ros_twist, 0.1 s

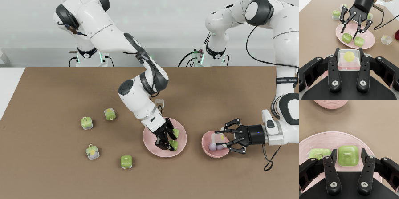R 666 66 42, 29 57 -77, 94 -32 12, 54. L 682 239 123, -10 -91 -40, -97 1 23, 44. Camera 1042 -65 880, -59 3 -81, 3 100 2

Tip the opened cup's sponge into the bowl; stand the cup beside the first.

right_twist: {linear: {x: 0.000, y: 0.000, z: 0.000}, angular: {x: 0.00, y: 0.00, z: 0.00}}
right_gripper: {position: 0.054}
left_twist: {linear: {x: 0.000, y: 0.000, z: 0.000}, angular: {x: -0.02, y: -0.03, z: 0.00}}
left_gripper: {position: 0.020}
